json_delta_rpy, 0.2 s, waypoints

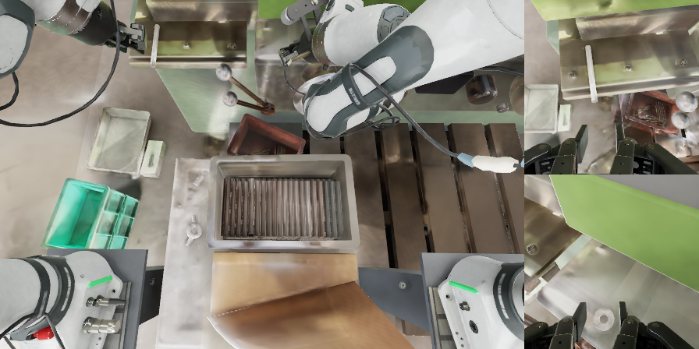R 572 -32 134, 56 37 -74, 55 -83 0, 40. L 468 302 261, 39 -4 -92, -12 -99 0, 34. Camera 62 23 723, 29 2 -96, 1 -100 -2

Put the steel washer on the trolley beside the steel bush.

{"right": {"position": {"x": 0.1, "y": -1.2, "z": -1.0}, "rotation": {"roll": -0.8, "pitch": 0.7, "yaw": 0.1}}, "left": {"position": {"x": 0.4, "y": 0.5, "z": -0.2}, "rotation": {"roll": -0.1, "pitch": 0.0, "yaw": 0.0}, "grip": 0.37}}
